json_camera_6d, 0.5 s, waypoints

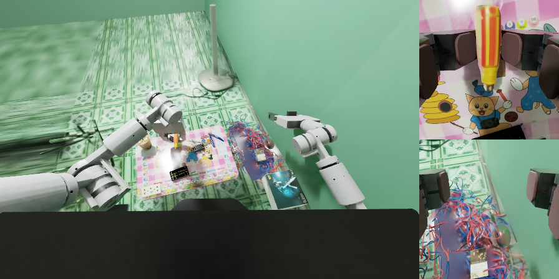R 421 -149 1035, 0 -29 96, 100 2 1, 101. L -205 3 1048, -1 35 94, 100 -1 2, 24. Base. Camera 958, 0 -51 -86
{"right": {"position": [0.421, -0.149, 1.035], "rotation": [0.017, -0.957, -0.289, 1.000, 0.015, 0.007], "gripper": 0.101}, "left": {"position": [-0.205, 0.003, 1.048], "rotation": [-0.016, -0.937, 0.348, 1.000, -0.011, 0.016], "gripper": 0.024}, "base": [0.000, 0.000, 0.000]}

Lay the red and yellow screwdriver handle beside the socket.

{"right": {"position": [0.421, -0.149, 1.036], "rotation": [0.017, -0.957, -0.289, 1.000, 0.015, 0.007], "gripper": 0.101}, "left": {"position": [-0.064, 0.093, 0.986], "rotation": [0.323, -0.890, 0.323, 0.945, 0.285, -0.161], "gripper": 0.023}, "base": [0.000, 0.000, 0.001]}
